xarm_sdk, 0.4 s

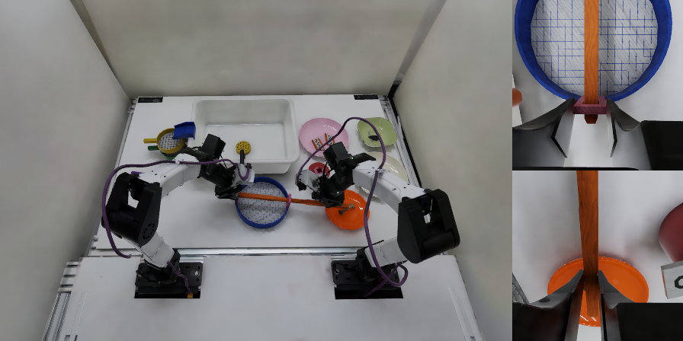R 217 -205 62, 2 31 -95, 99 -10 -1, 14. L 250 95 77, -7 -68 -73, -100 10 0, 32. Camera -201 36 959, 52 0 -85, -1 -100 0
right.set_servo_cartesian([217.0, -205.2, 62.0, -179.1, -18.3, 83.8])
right.set_gripper_position(135)
left.set_servo_cartesian([250.5, 95.0, 77.2, 180.0, -43.3, -95.5])
left.set_gripper_position(313)

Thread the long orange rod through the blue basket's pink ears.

right.set_servo_cartesian([219.9, -172.1, 67.4, -179.3, -16.7, 83.9])
right.set_gripper_position(0)
left.set_servo_cartesian([245.4, 92.5, 69.6, 180.5, -44.2, -96.1])
left.set_gripper_position(243)
